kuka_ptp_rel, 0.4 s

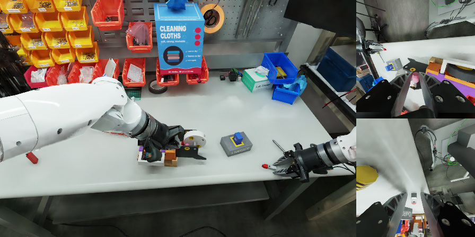R joints 43 -48 -112 -73 -79 36 -61, 416 -380 12, 22 57 -79, -93 38 1, 28. L joints 130 65 -125 -96 -3 -39 -13, 467 -18 139, 16 -51 -84, 15 86 -50, 14. Camera 96 17 658, 68 -8 -73, -12 -99 0

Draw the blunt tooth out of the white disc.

R: PTP_REL {A1 4.04, A2 -10.53, A3 -3.18, A4 -7.46, A5 -2.52, A6 -7.19, A7 6.36}
R: GRIP(28.4)
L: GRIP(0.0)
